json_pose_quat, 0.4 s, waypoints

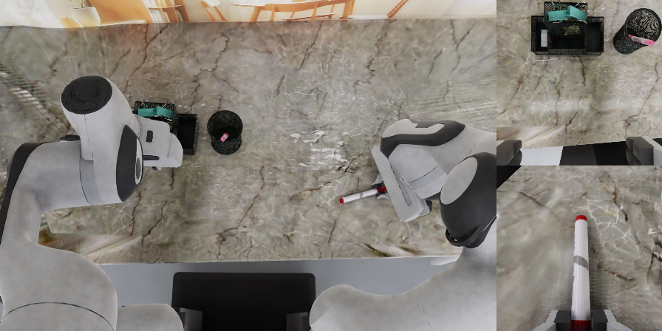R 373 -338 14, -16 47 -87, 95 32 0, 14. L 329 222 292, -2 0 -100, 0 -100 0, 75. Camera 48 -7 1126, 32 1 -95, 3 -100 0
{"right": {"position": [0.373, -0.338, 0.014], "rotation": [0.209, -0.564, -0.785, -0.151], "gripper": 0.014}, "left": {"position": [0.329, 0.222, 0.292], "rotation": [0.001, -1.000, 0.002, 0.008], "gripper": 0.075}}

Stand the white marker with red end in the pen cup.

{"right": {"position": [0.380, -0.310, 0.076], "rotation": [0.238, -0.637, -0.725, -0.114], "gripper": 0.009}, "left": {"gripper": 0.078}}
